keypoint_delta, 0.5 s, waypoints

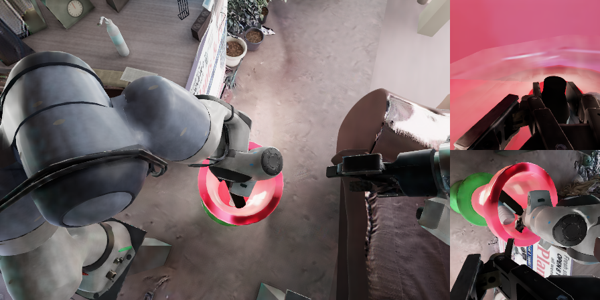R 233 500 126, -62 78 12, -76 -63 17, 88. L 5 884 261, -32 92 22, 83 16 54, 34. Camera 1041, 0 93 36, 100 0 0

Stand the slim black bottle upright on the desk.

R500500500497497501504503499 L506348486471495480528506517
